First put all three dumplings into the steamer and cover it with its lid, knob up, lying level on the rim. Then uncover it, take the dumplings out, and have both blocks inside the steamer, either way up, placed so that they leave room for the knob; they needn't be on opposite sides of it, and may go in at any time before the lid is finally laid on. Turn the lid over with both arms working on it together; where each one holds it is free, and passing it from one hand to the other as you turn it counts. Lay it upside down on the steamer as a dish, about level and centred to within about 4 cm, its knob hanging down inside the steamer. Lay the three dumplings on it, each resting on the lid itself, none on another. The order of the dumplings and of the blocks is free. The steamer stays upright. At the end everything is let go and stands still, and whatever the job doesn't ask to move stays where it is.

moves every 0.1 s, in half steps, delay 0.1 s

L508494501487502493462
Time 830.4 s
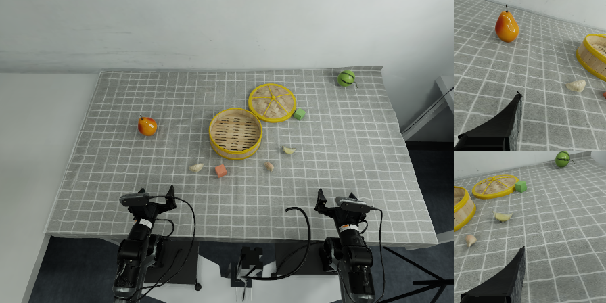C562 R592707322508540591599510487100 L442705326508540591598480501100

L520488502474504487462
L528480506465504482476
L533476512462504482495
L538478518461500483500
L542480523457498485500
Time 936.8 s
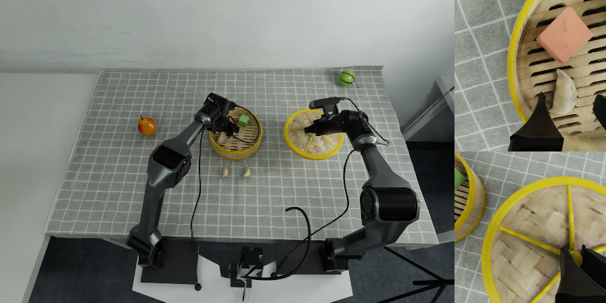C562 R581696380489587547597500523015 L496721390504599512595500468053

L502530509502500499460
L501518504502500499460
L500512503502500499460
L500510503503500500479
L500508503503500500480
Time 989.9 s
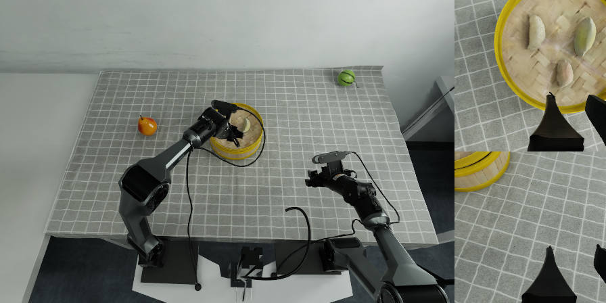C562 R577703340485579560597500524045 L499698375514591539595499468036

L447468463517514496500
L450472466516512495500
L463476473515510496500
L472478479512508496500
L478480482510508497500
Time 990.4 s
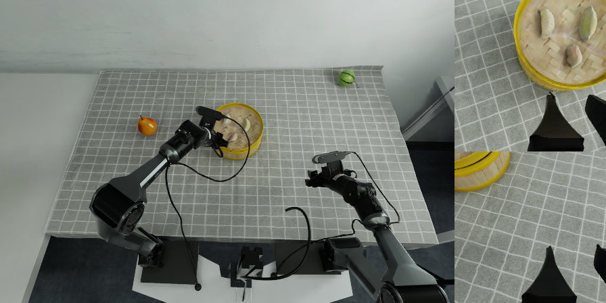C562 R577703340485579560597500524045 L488694368519587546593500462036

L482482484509508495500
L484484487507506497500
L486486488507506497500
L487486490507506497500
L488486489507506497500
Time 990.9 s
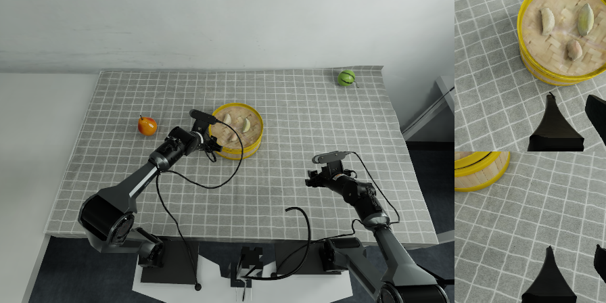C562 R577703340485579560597500524045 L485692365522584549591500459036

L488486489506504498500
L491486492506504498500
L496488495
L500490497
L502490499
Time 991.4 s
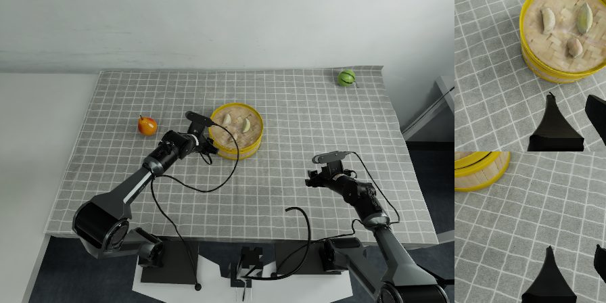C562 R577703340485579560597500524045 L482691363524583551590500457036

L502490499
L502490499
L502492499
L501496502
L501498502
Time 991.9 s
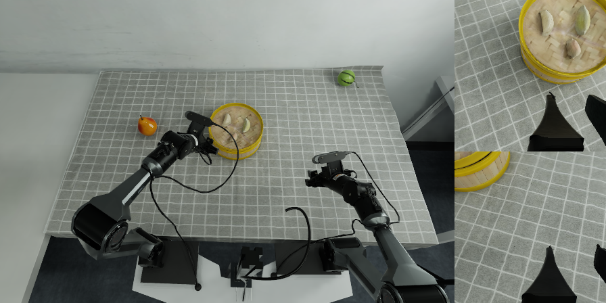C562 R577703340485579560597500524045 L482690363525582551590500457036

hold
hold
hold
hold
hold
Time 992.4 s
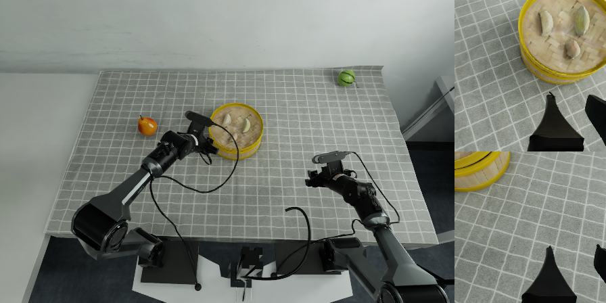C562 R577703340485579560597500524045 L483690363525582551590500456036

hold
hold
hold
hold
hold
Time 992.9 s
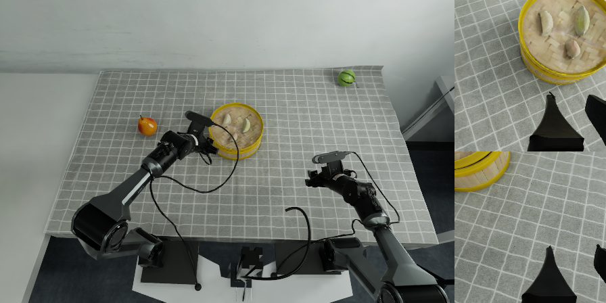C562 R577703340485579560597500524045 L483690363525582551590500456036

hold
hold
hold
hold
hold
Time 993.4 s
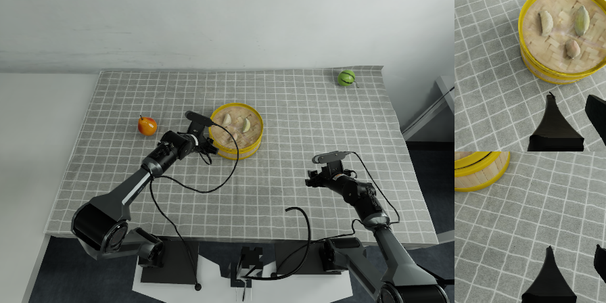C562 R577703340485579560597500524045 L483690363525582551590500456036

done
